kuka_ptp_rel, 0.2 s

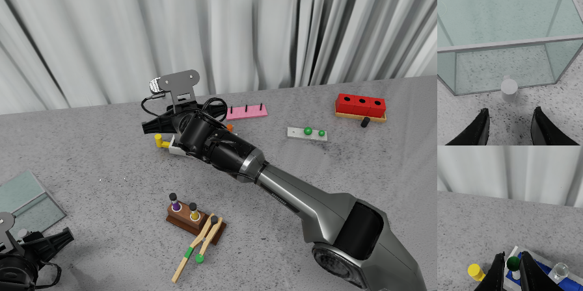R joints 43 128 -127 -36 48 44, 496 71 151, 82 17 -55, 21 -98 0, 10. L joints -1 54 -35 32 37 -49, 254 372 95, 67 37 -65, 48 -88 0, 33. Camera 8 50 657, 60 -8 -80, -14 -99 0

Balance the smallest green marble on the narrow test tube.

R: PTP_REL {A1 -0.26, A2 1.47, A3 -2.09, A4 0.58, A5 0.41, A6 -0.74}
R: GRIP(4.6)
L: PTP_REL {A1 0.01, A2 0.00, A3 0.00, A4 -0.13, A5 0.00, A6 0.00}
L: GRIP(34.2)
